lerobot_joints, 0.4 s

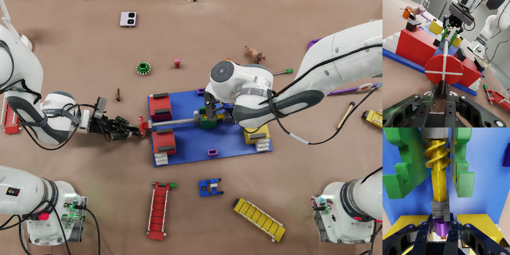R joints 18 23 34 -126 -33 130 -21, 330 -155 56, 4 -26 -97, 99 14 0, 33. L joints -13 25 1 -155 -97 111 146, 261 249 32, -8 -93 -36, -84 -13 53, 17. Camera -94 15 1027, 35 1 -94, 1 -100 -1
{"right_j1.pos": 17.6, "right_j2.pos": 22.8, "right_j3.pos": 34.3, "right_j4.pos": -126.4, "right_j5.pos": -33.3, "right_j6.pos": 130.3, "right_j7.pos": -20.5, "right_grip.pos": 38, "left_j1.pos": -12.9, "left_j2.pos": 25.4, "left_j3.pos": 1.0, "left_j4.pos": -154.5, "left_j5.pos": -97.1, "left_j6.pos": 110.9, "left_j7.pos": 145.9, "left_grip.pos": 20}

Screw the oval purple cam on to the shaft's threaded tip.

{"right_j1.pos": 17.6, "right_j2.pos": 22.8, "right_j3.pos": 34.3, "right_j4.pos": -126.3, "right_j5.pos": -33.3, "right_j6.pos": 130.3, "right_j7.pos": -20.5, "right_grip.pos": 0, "left_j1.pos": -12.4, "left_j2.pos": 27.3, "left_j3.pos": 1.4, "left_j4.pos": -152.3, "left_j5.pos": -96.6, "left_j6.pos": 109.7, "left_j7.pos": 146.6, "left_grip.pos": 0}
